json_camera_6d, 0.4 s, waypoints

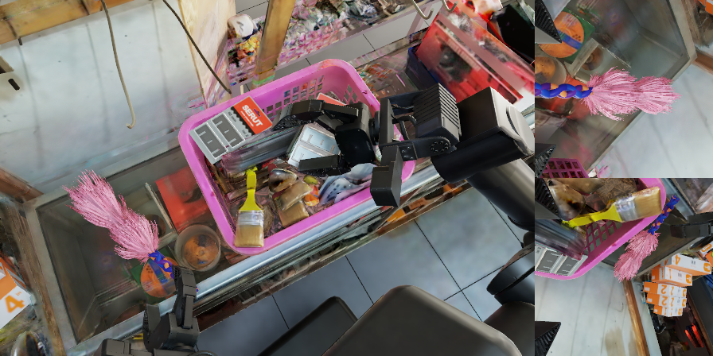R 19 -51 657, -87 11 47, -44 -59 -68, 103. L -203 203 758, -32 -51 80, 54 -79 -29, 103. Camera 840, 0 -37 -93
{"right": {"position": [0.019, -0.051, 0.657], "rotation": [-0.206, 0.798, -0.566, -0.438, -0.593, -0.676], "gripper": 0.103}, "left": {"position": [-0.203, 0.203, 0.758], "rotation": [-0.778, -0.337, -0.531, 0.540, -0.791, -0.289], "gripper": 0.103}}

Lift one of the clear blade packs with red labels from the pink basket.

{"right": {"position": [-0.015, -0.050, 0.670], "rotation": [0.037, 0.972, -0.234, -0.477, -0.188, -0.858], "gripper": 0.103}, "left": {"position": [-0.203, 0.202, 0.758], "rotation": [-0.777, -0.337, -0.531, 0.540, -0.791, -0.288], "gripper": 0.103}}
